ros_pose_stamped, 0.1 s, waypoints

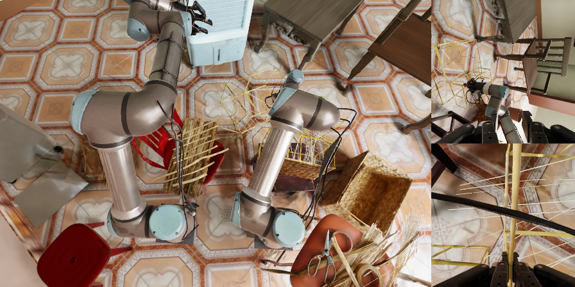R 750 -314 256, -3 9 -100, 82 57 3, 7. L 769 124 818, 12 -86 -49, 18 -47 87, 37. Camera -22 58 1471, 38 0 -93, 6 -100 2
right_pose: {position: {x: 0.7503, y: -0.3140, z: 0.2563}, orientation: {x: -0.462, y: -0.886, z: -0.034, w: 0.036}}
right_gripper: {position: 0.0068}
left_pose: {position: {x: 0.7689, y: 0.1237, z: 0.8179}, orientation: {x: 0.856, y: 0.108, z: 0.004, w: 0.505}}
left_gripper: {position: 0.0366}

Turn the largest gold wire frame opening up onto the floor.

right_pose: {position: {x: 0.7630, y: -0.3354, z: 0.2207}, orientation: {x: -0.460, y: -0.887, z: 0.019, w: -0.034}}
right_gripper: {position: 0.0000}
left_pose: {position: {x: 0.7688, y: 0.1238, z: 0.8181}, orientation: {x: 0.855, y: 0.108, z: 0.000, w: 0.507}}
left_gripper: {position: 0.0359}
